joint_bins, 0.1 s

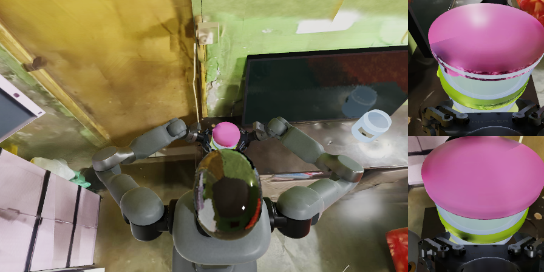R joints -19 39 -43 84 30 -11 -49, 464 -106 118, 8 70 -71, 99 -11 0, 102. L joints 14 -48 50 -86 -37 21 37, 464 -27 120, 7 -71 -70, -100 -9 0, 102. Camera -121 40 1343, 46 1 -89, -2 -100 -2

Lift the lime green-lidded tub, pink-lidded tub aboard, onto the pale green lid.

123 131 131 124 124 130 128 255 130 127 129 132 129 124 128 255
